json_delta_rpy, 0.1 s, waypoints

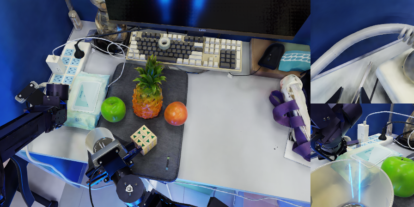R 356 135 103, 80 59 -11, 59 -81 1, 76. L 522 373 15, 46 58 -67, 82 -57 6, 18. Camera 139 -18 764, 47 0 -88, 1 -100 0

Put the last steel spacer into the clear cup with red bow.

{"right": {"position": {"x": -0.3, "y": 0.4, "z": -0.1}, "rotation": {"roll": -0.1, "pitch": 0.3, "yaw": 0.1}, "grip": 0.39}, "left": {"position": {"x": 2.7, "y": -3.8, "z": -6.3}, "rotation": {"roll": -1.1, "pitch": -0.7, "yaw": -1.1}, "grip": 0.22}}
